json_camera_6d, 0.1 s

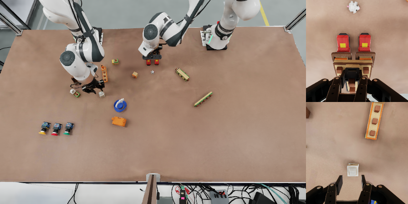R -372 -75 942, 2 35 94, 92 -37 12, 46. L -4 -376 1005, 1 -12 99, -100 2 1, 32. Camera 928, -2 -33 -94
{"right": {"position": [-0.372, -0.075, 0.942], "rotation": [-0.393, -0.860, 0.326, 0.919, -0.375, 0.119], "gripper": 0.046}, "left": {"position": [-0.004, -0.376, 1.005], "rotation": [0.024, 0.993, 0.120, -1.000, 0.022, 0.014], "gripper": 0.032}}

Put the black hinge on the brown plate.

{"right": {"position": [-0.372, -0.075, 0.941], "rotation": [-0.393, -0.861, 0.324, 0.919, -0.375, 0.118], "gripper": 0.046}, "left": {"position": [-0.009, -0.372, 1.011], "rotation": [0.024, 0.993, 0.119, -1.000, 0.023, 0.007], "gripper": 0.000}}
